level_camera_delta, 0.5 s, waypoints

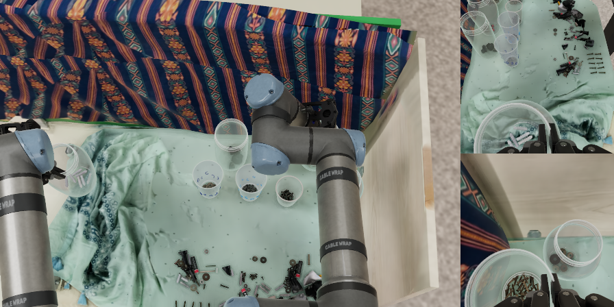R 226 1241 524, 52 85 -5, -8 0 -100, 6. L -359 1095 405, 52 85 -4, -8 0 -100, 7. Camera 1459, 0 92 38, 100 0 0

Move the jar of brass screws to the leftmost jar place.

R500376500501500500494 L500500500500500500493
